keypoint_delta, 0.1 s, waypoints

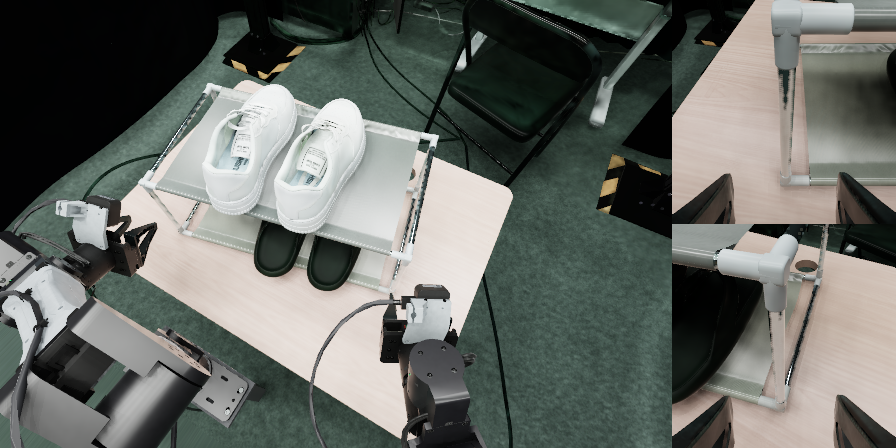R 116 563 162, 1 43 90, 100 0 -1, 51. L -358 570 305, 25 45 86, 96 0 -28, 51. Camera 713, 0 88 47, 100 0 0

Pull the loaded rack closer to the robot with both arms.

R500502498498502499507502498 L501495499509495499501497503
